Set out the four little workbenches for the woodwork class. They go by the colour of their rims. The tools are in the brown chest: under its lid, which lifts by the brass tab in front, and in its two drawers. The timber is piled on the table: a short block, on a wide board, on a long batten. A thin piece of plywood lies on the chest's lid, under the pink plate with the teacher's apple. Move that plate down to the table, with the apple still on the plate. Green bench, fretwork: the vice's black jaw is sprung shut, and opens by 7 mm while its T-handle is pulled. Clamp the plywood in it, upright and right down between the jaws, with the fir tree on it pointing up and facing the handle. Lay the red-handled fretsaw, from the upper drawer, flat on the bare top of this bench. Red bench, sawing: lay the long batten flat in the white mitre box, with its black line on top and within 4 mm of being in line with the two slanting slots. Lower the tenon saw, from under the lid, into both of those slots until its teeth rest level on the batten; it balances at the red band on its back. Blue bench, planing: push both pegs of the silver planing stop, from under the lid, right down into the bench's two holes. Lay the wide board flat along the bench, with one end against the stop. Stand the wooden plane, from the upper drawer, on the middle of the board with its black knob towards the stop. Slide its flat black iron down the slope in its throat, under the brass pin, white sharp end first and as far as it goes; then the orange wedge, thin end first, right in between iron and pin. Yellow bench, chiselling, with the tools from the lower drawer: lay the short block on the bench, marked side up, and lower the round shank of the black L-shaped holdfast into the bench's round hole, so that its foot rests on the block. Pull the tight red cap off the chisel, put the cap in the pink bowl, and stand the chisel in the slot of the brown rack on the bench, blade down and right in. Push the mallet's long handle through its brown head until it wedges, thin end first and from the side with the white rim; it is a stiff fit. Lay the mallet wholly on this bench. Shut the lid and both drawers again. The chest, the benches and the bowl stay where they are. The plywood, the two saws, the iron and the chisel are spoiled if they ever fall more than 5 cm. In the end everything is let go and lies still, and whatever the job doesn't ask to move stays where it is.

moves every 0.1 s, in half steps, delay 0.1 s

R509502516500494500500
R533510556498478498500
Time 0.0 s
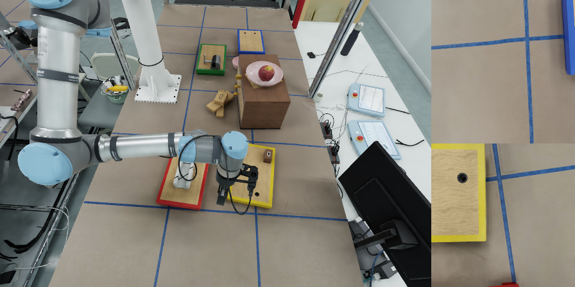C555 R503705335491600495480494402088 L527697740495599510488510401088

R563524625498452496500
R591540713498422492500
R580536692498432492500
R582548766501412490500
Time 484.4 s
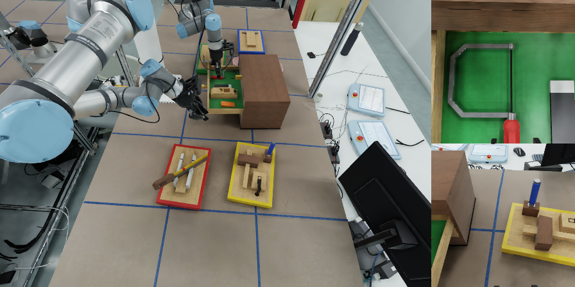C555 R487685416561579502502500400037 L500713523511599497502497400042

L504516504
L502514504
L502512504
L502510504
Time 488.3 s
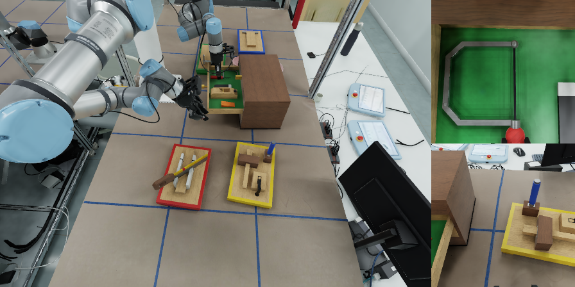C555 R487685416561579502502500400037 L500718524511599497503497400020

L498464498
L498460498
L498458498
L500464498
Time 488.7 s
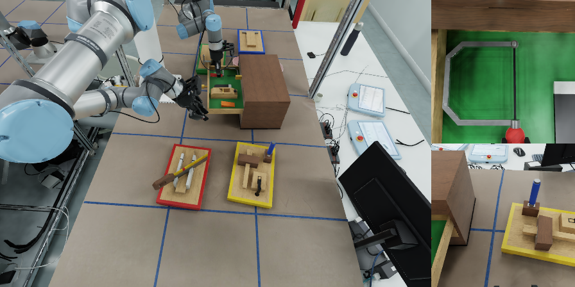C555 R487685416561579502502500400037 L500714524511599497503497400020

L498462498
L498458498
L498466498
L498464498
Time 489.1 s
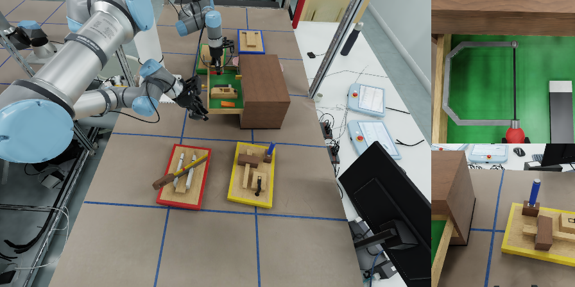C555 R487685416561579502502500400037 L500710524511599497503497400020

L498464498
L500472498
L500480498
L502486496
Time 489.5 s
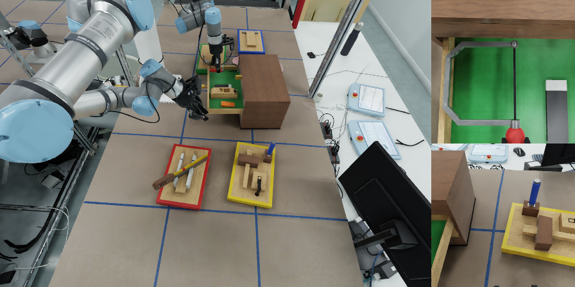C555 R487685416561579502502500400037 L499706524511599497503497400020

L502492496
L502494496
L502496498
hold
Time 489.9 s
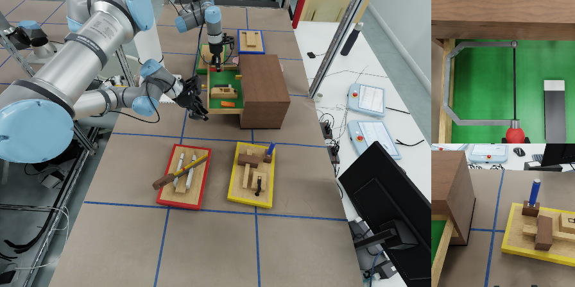C555 R487685416561579502502500400037 L499705524511599497503497400020

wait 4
L497492516502498500490
L491472559504494500490
L480444619508488502490
L467418680510482501490
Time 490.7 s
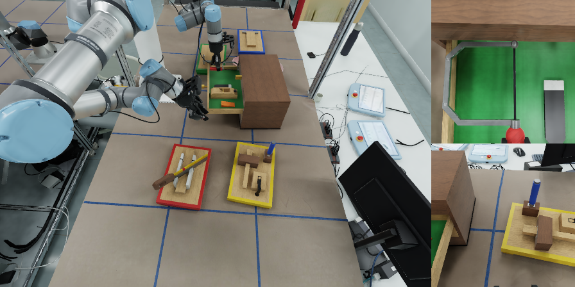C555 R487685416561579502502500400037 L499703525511599497503497400020

L456398721512478503490
L464416682510482501490
L459420678510482501490
L466438644508486502490
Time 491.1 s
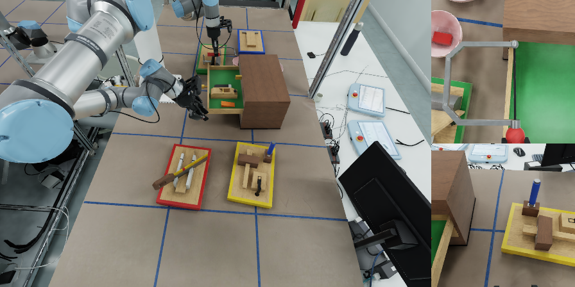C555 R487685416561579502502500400037 L495692547511599502511501401020

L475456603506490502490
L484474567504494502490
L490486539
L495494520
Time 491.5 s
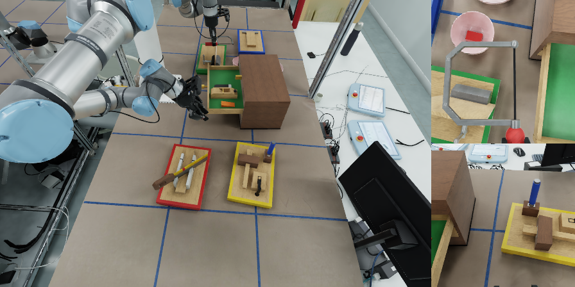C555 R487685416561579502502500400037 L492686561510599505515503401020

L499498510
L498500506
L500502504
hold
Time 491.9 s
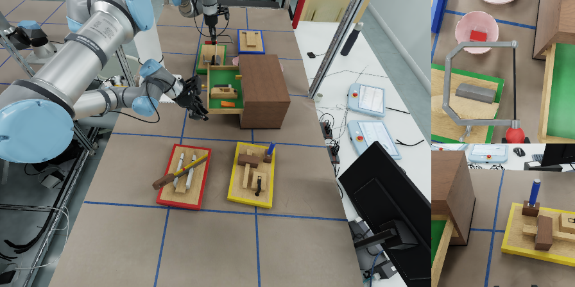C555 R487685416561579502502500400037 L491685562510599505515504401020

hold
L501502514500498498490
L503504552498492496490
L504500606494486494490
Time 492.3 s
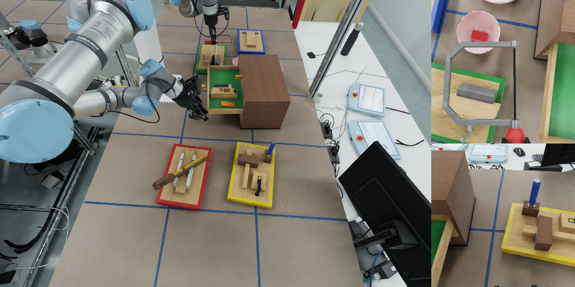C555 R487685416561579502502500400037 L491686563509599506516504401020

L501492664490480493490
L493474709487474491490
L480454733485470489490
L468434732485470489490
